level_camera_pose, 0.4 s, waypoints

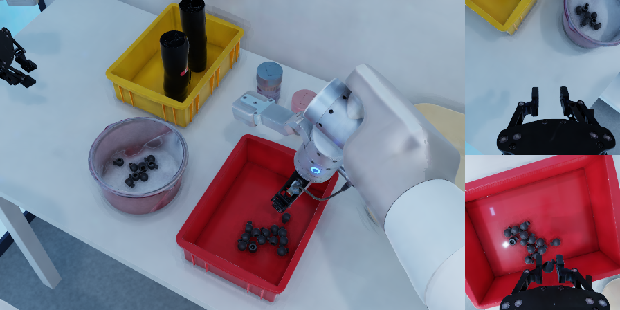R 83 757 461, -20 97 17, 67 0 74, 18. L -337 670 652, 46 88 8, 16 0 -99, 27. Camera 853, 0 81 59, 100 0 0
R521689365480597517567500574018 L416668413546588508516500401027

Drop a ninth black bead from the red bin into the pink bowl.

R489684380472593525567500574000 L416667413546588508516500401028
